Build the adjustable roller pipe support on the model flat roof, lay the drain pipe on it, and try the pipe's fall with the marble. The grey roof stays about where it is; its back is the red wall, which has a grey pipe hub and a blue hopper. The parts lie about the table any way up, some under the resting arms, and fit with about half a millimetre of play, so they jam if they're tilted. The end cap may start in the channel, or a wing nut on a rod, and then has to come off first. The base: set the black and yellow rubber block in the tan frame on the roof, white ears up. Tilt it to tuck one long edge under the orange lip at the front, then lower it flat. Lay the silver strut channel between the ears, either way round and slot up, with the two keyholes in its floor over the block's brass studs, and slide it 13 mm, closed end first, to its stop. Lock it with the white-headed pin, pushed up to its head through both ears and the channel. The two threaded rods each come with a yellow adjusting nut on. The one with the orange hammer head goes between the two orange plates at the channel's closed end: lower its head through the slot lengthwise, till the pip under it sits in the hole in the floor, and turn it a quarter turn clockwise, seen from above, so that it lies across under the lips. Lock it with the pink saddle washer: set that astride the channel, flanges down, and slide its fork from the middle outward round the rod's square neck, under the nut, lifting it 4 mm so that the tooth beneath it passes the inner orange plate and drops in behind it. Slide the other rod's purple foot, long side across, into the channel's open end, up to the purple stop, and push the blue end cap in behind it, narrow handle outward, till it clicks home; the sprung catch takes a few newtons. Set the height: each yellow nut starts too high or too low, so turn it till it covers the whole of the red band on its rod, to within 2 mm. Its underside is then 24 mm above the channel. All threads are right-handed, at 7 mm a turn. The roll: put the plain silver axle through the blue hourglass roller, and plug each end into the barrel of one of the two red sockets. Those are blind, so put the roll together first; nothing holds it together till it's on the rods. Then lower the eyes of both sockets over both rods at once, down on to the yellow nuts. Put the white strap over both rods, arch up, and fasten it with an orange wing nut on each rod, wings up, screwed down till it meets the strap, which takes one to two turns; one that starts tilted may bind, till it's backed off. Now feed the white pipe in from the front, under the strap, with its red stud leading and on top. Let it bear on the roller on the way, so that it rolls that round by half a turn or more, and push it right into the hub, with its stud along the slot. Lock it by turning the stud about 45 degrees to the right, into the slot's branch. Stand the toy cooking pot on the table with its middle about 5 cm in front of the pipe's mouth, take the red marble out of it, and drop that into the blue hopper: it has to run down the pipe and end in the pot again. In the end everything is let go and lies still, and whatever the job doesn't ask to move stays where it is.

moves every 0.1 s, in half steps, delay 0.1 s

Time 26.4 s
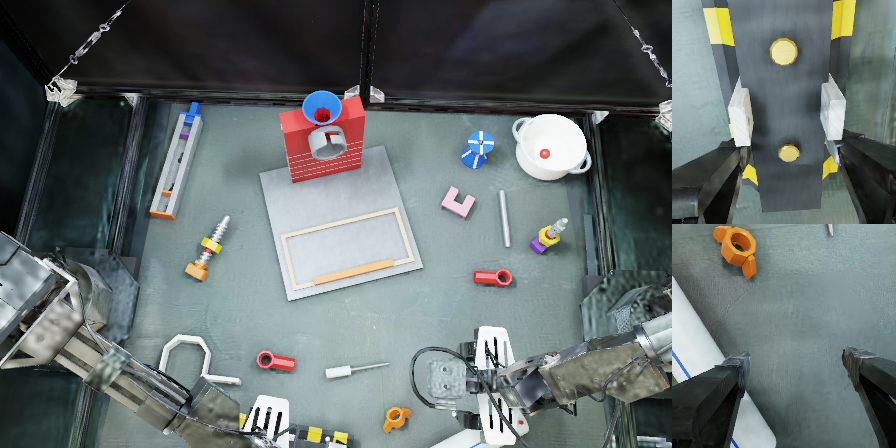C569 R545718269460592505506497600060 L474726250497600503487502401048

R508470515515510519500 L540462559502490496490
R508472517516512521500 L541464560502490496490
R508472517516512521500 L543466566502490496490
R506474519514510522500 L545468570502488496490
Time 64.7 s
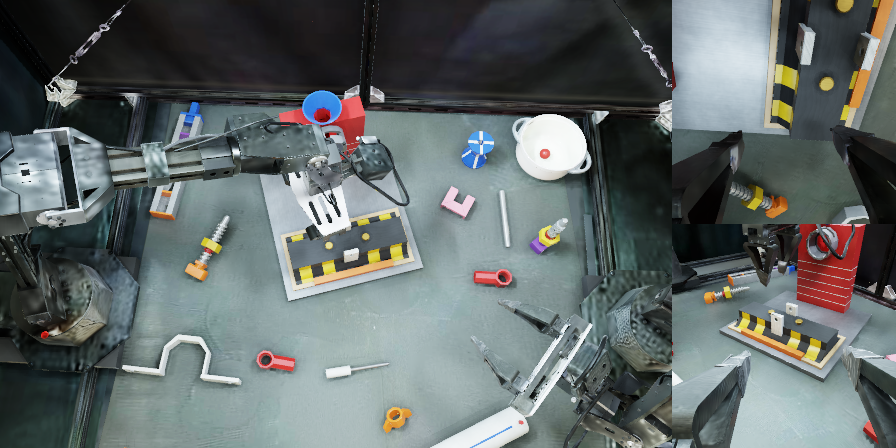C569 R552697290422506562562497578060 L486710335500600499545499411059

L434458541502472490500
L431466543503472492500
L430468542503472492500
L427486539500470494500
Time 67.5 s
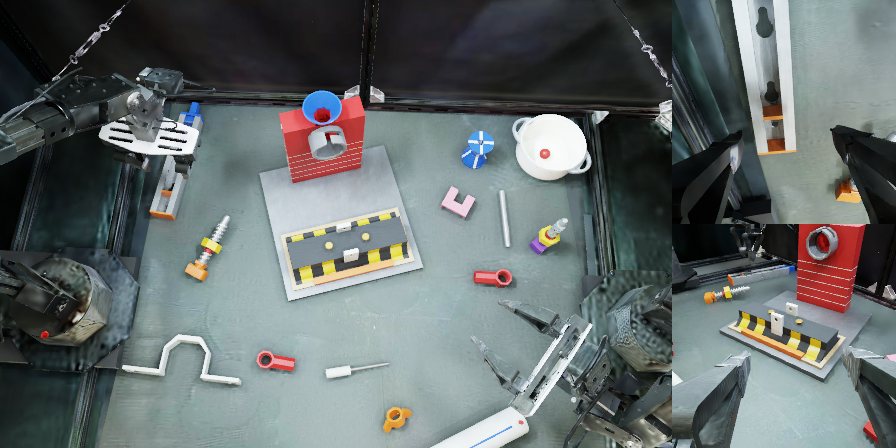C569 R552697290422506562562497578060 L425719356501600500599499485059

L489510497
L494506497
L495506494
L495506494
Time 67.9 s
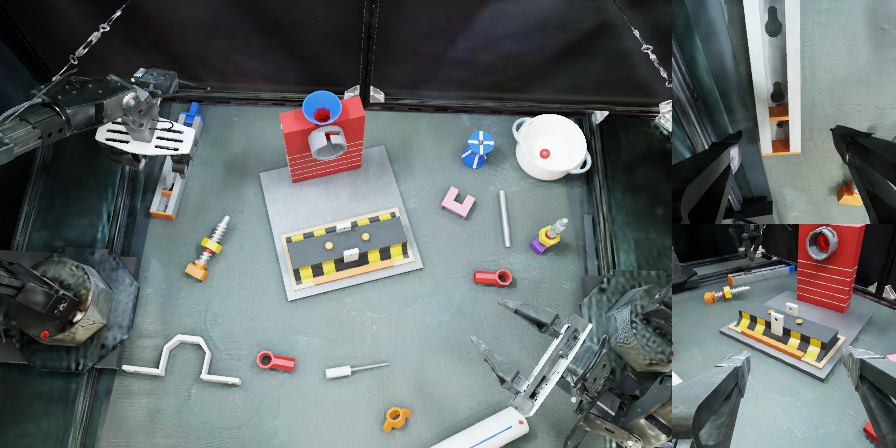C569 R552697290422506562562497578060 L424720356501600500599499487059

L495506494
L494504497
L496502498
hold
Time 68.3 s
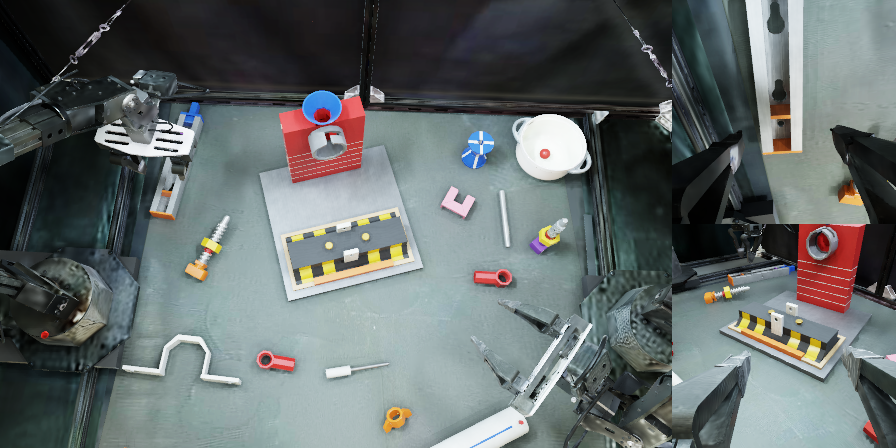C569 R552697290422506562562497578060 L424720355501600500599499487059

hold
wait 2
L501520504
L502538509500502500500
L500534506
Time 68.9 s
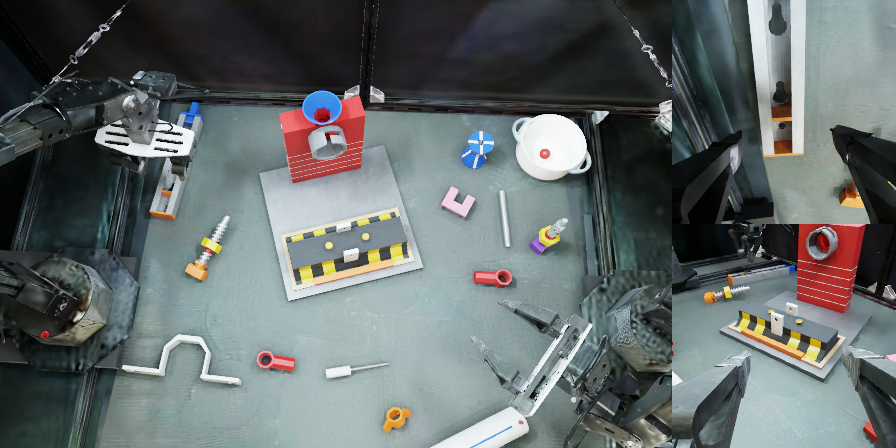C569 R552697290422506562562497578060 L424723356501600500599499488059

L497534503
L497536500
L496536498499504501500
L499524499
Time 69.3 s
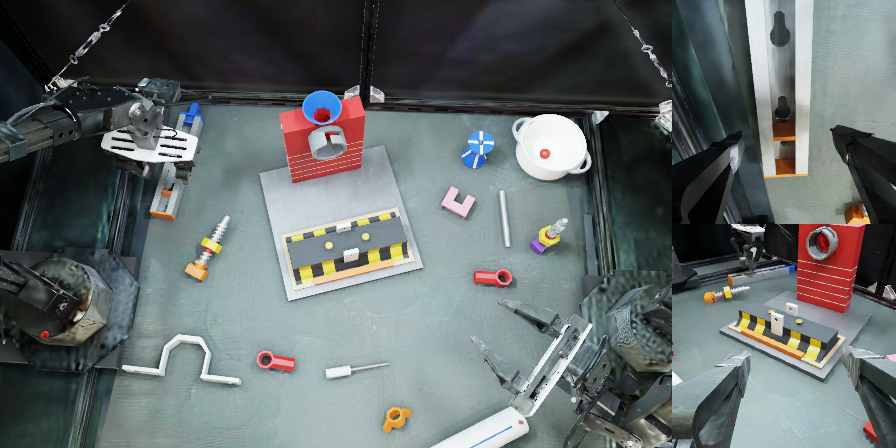C569 R552697290422506562562497578060 L423728356501600500599499487059

L499520499
L497518497
L497520497
L497520497497502503500
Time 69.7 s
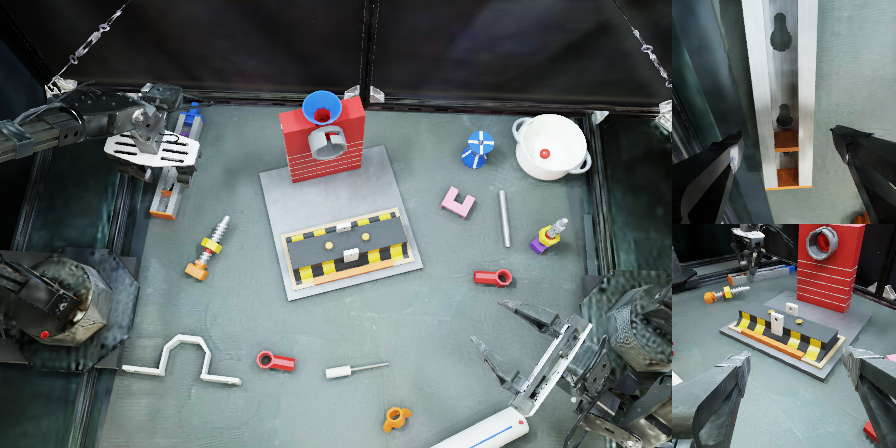C569 R552697290422506562562497578060 L423731356500600500599500487059

L499518496
L500516497
L500514497500502500500
L500510497
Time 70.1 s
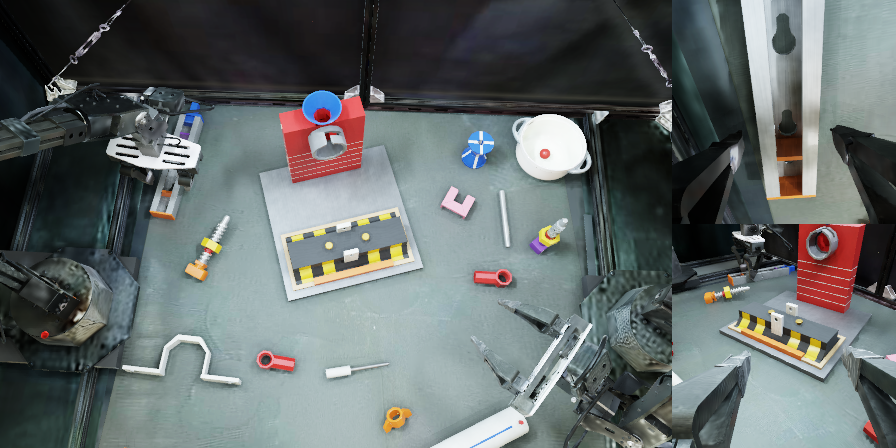C569 R552697290422506562562497578060 L423734356500600500599500486059

L500506497
L500506497
L500504497
L500504497
L500502497
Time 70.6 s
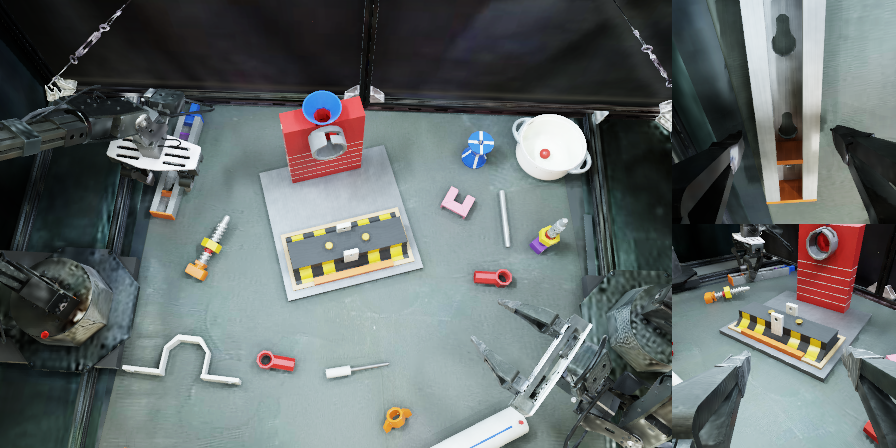C569 R552697290422506562562497578060 L423734356500600500599500486059

hold
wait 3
L500500500500500500460
L500502500500498500460
L501500501500498500460
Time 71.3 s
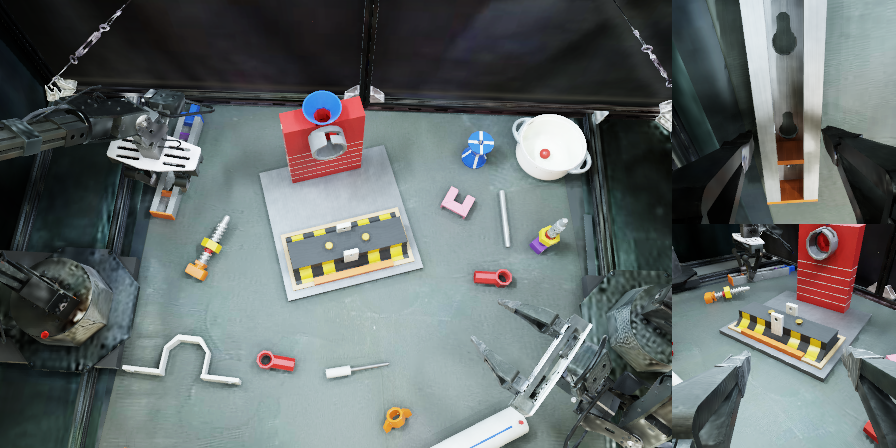C569 R552697290422506562562497578060 L423734356500600499599500486040

L500500500500500500461
L501500501500500500461
L500500500500498500461
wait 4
L490476495501506501490
L478452490501510504490
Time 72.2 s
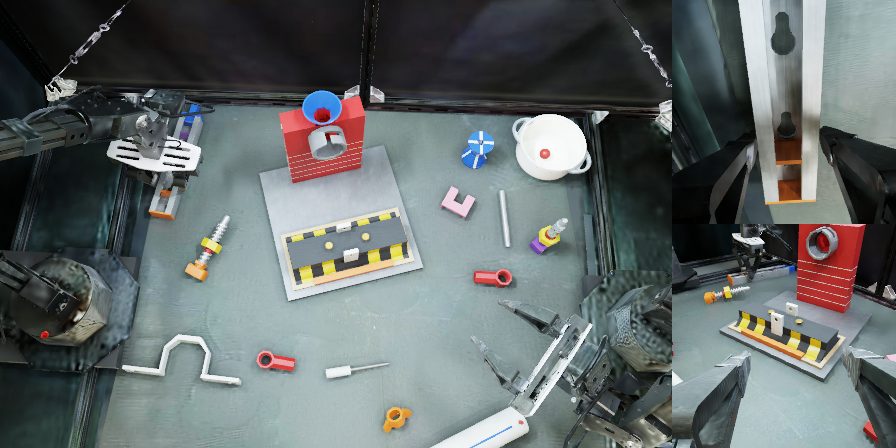C569 R552697290422506562562497578060 L422734356499600499599501485040

L462442488504522507490
L452446489504530510490
L462462488501534510490
L478472488497534508490
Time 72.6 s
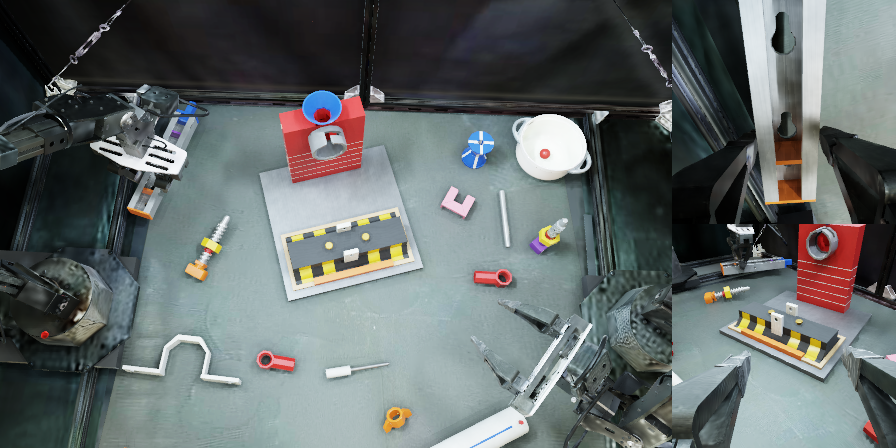C569 R552697290422506562562497578060 L415726353493600500594506468040

L511470474497534506490
L537462461496532504490
L552458456497532503490
L555462453497528503490
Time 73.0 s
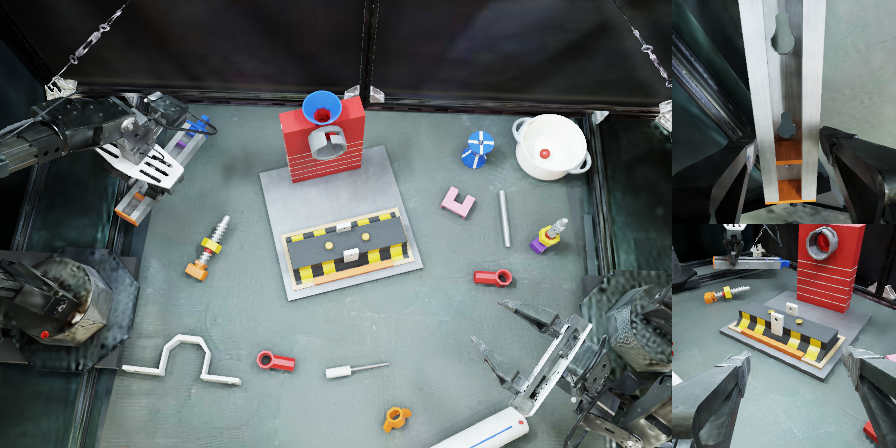C569 R552697290422506562562497578060 L417722347489599497587508451040

L555468448497524503490
L552474450497518503490
L556474452500518500490
L562470455503518500490
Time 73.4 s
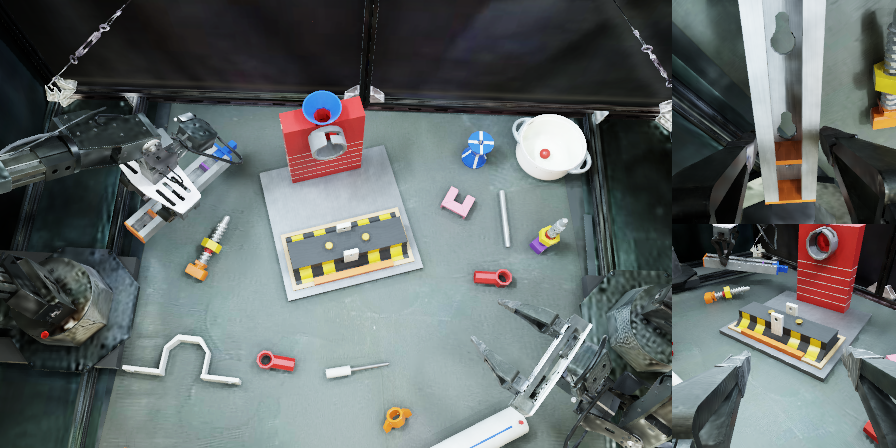C569 R552697290422506562562497578060 L426718337485599496577509437040

L569468451504520499490
L551474467504514499490
L552478471503512497490
L562478471504514499490
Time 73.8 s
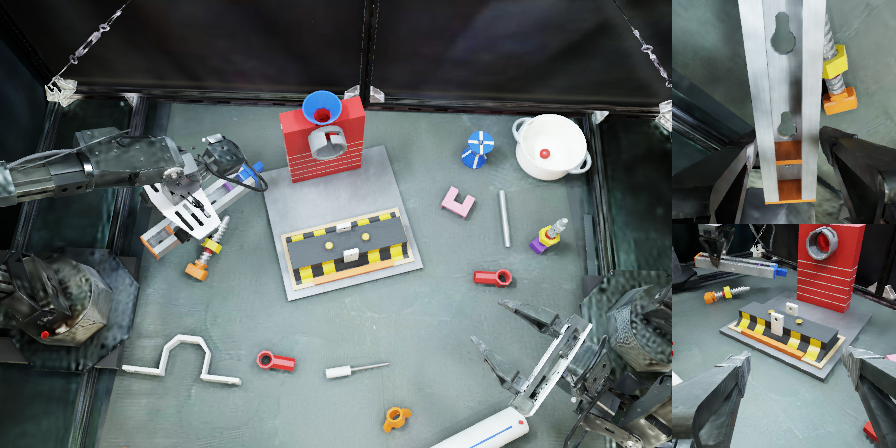C569 R552697290422506562562497578060 L435715330484599499571511430040

L577478463506518497490
L558482472503514497490
L560482480503512494490
L570482482503512494490
